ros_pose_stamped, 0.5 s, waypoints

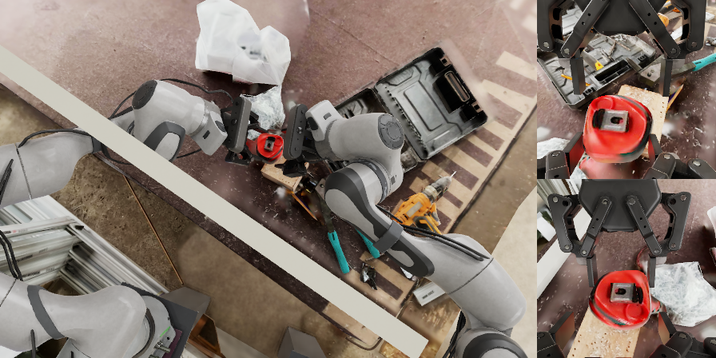R 548 69 161, -12 58 -81, 98 18 -1, 88. L 543 120 145, 13 -68 -72, -98 -18 -1, 68. Camera 292 2 1257, 16 6 -99, 36 -93 0
right_pose: {position: {x: 0.5483, y: 0.0693, z: 0.1606}, orientation: {x: -0.609, y: -0.729, z: -0.195, w: 0.242}}
right_gripper: {position: 0.0877}
left_pose: {position: {x: 0.5430, y: 0.1196, z: 0.1450}, orientation: {x: 0.712, y: -0.596, z: 0.286, w: 0.236}}
left_gripper: {position: 0.0685}

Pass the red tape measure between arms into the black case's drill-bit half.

right_pose: {position: {x: 0.5476, y: 0.0863, z: 0.1374}, orientation: {x: -0.612, y: -0.731, z: -0.199, w: 0.226}}
right_gripper: {position: 0.0884}
left_gripper: {position: 0.0285}
